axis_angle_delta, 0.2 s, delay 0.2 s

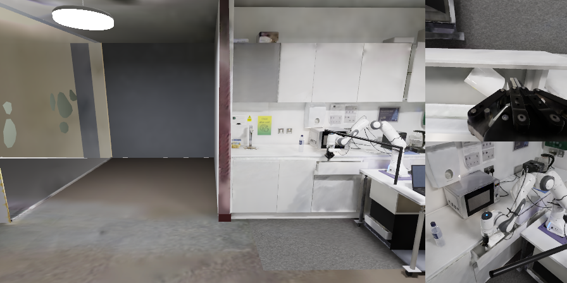R 669 -189 -55, -1 -5 -100, 100 8 -2, 0. Camera 2028 2629 789, 2 -98 -21, -100 -2 0

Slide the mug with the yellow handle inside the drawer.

position: 0.7 -0.8 -1.0; rotation: -0.51 -0.31 -0.80 2.4; gripper: 0.0
